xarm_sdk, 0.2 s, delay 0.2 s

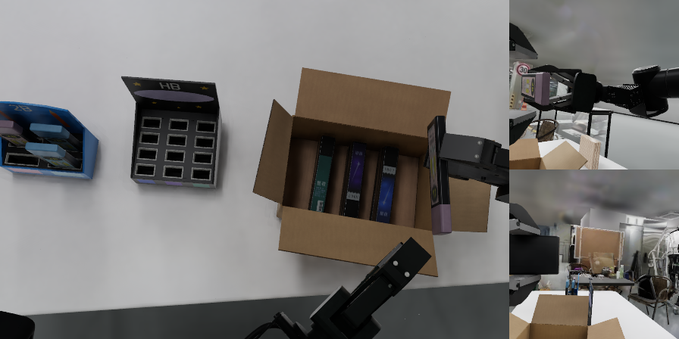R 473 -185 272, 28 96 -2, 7 -4 -100, 46. L 363 -139 267, 69 -72 11, 2 -13 -99, 59. Camera 326 28 803, 24 -1 -97, 0 -100 0
right.set_servo_cartesian([473.1, -184.6, 271.8, -91.1, -4.4, -16.3])
right.set_gripper_position(364)
left.set_servo_cartesian([362.7, -138.9, 266.5, -83.7, -4.7, -136.8])
left.set_gripper_position(468)

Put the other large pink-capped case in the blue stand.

right.set_servo_cartesian([474.3, -188.6, 275.9, -89.8, -2.6, -18.6])
right.set_gripper_position(257)
left.set_servo_cartesian([359.6, -150.4, 267.3, -83.7, -2.2, -137.8])
left.set_gripper_position(476)
